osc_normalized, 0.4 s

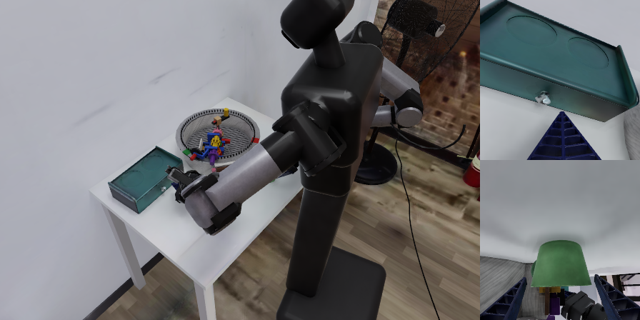R 168 -76 45, 52 48 -71, -68 73 -1, 79. L 455 166 60, 89 -15 -42, 1 -94 35, 0. Camera -151 858 1044, 31 -65 -70, -90 -44 1

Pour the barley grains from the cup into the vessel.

[0.028, 0.025, -0.039, 0.000, 0.000, 0.000, -0.53, 0.000, 0.000, 0.000, 0.000, 0.000, 0.000, 1.00]
